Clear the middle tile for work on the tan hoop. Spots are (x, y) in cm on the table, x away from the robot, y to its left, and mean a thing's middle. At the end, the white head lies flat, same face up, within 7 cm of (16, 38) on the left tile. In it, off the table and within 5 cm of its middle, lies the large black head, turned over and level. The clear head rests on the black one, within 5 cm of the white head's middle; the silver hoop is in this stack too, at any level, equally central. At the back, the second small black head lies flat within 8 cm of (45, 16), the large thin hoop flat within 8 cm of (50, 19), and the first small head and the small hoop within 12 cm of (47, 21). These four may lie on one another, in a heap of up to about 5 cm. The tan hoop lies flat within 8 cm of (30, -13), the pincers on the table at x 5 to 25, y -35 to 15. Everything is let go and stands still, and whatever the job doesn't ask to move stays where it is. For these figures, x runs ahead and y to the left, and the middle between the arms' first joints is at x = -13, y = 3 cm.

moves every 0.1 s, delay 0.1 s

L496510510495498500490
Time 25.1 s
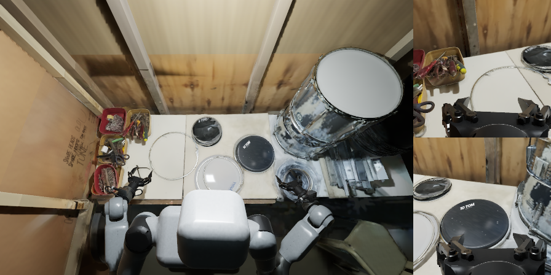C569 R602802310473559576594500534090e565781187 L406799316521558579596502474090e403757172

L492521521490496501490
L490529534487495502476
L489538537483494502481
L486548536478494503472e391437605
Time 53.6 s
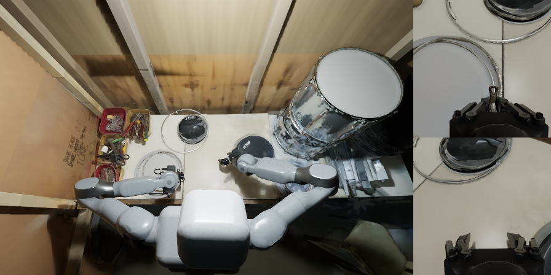C569 R522832343469588536583506556070e616716283 L452829314502594535600499497017e364742275

R562497541498523496500 L562503492500525500490e535529533
R561497540498523496500e502490497 L561504493500525501490e538525533
R560497539497523497500e499489502 L561505493500525500490
R561497541497523497500 L541520496500517500490
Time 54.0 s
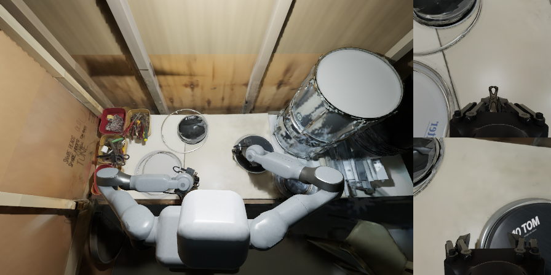C569 R547832358486591538597505525070e618714280 L478830310515594531592499460017e378752288

R561497540497522496500 L522534498500509501490
R559496539497522496500 L506536497499503502490e512504509
R558496540498522497500 L502529497e507499508
R540503530499515498500 L498520501
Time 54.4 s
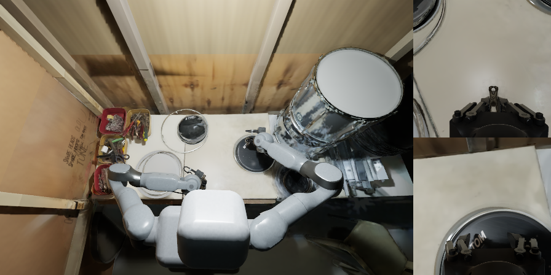C569 R574832374504594534599500488070e616712283 L488842309518594530586499449017e386756294

R524510519499509498500e489499515 L499515500
R509510506499504499500e492498511 L500508499
R503502503 L500504498
R500499502 L500502498
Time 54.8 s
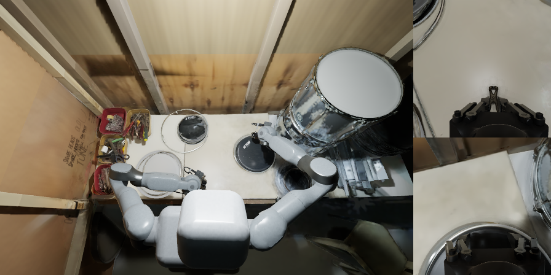C569 R581834378508594533598498481070e613712287 L487845310518594530586500449017e387756294

L500502498
L500502498
hold
hold
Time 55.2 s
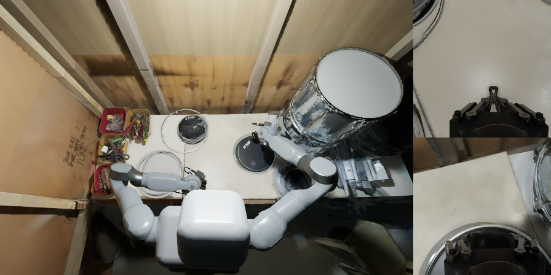C569 R581834378508594533598498480070e613712288 L487845309518594530586500449017e387756294

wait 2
R502504511 L500500500500500500518
R505508522 L500500500500500500518
R504518517 L500486500500500500515
R501525509 L500471500500500500505e498484510
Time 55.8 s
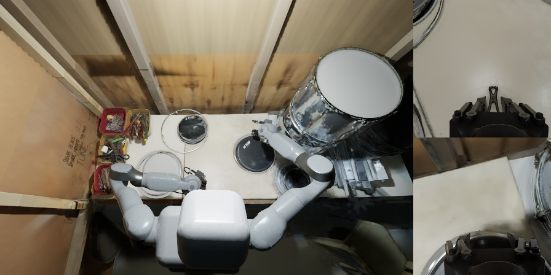C569 R582837385508594534598499480070e610714291 L487844308517594529586500449032e386755295

R499524497 L491461504e487475506
R499518490 L479460505502498499500
R496510484499498500500e502497498 L456477507502495499500
R493505479499497500500e505494494 L443491508502494499500
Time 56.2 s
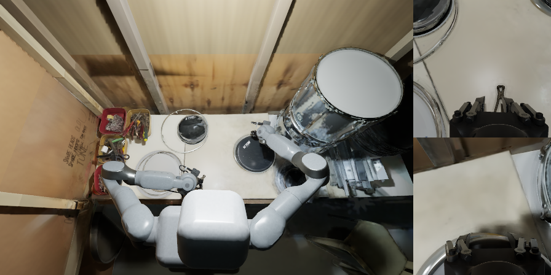C569 R581844383508594534598499481070e609716292 L478831311518593531588499452033e377745291

R490501474500494500500 L433499508501492501500
R487500470500491500500 L436499506501493500500
R486501466499491500500 L435500508502493500496
R486501468499491500500 L434500507502492500500
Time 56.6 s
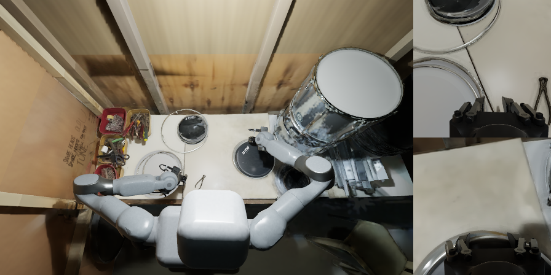C569 R577844374505594534599498490070e612714289 L454831314515593534592500461033e360734274

R485501468499491500500 L435500507501492500500
R485500468499491501500 L434501508501493500500
R486500467500491501500 L432501510502492500500
R487500467500492500500 L430502509501492501500
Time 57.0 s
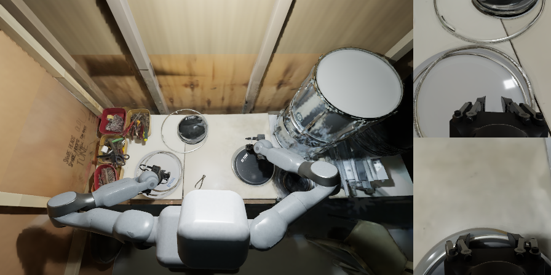C569 R571844362500594535600498504070e616713283 L428832318513592538595499470030e351721252

R486501466499492500500 L431501509501492501495
R486500468499492500500 L431501510502491501495
R486500468499492501500 L433501511502492500495
R486501467500492501500 L435502511502492500500
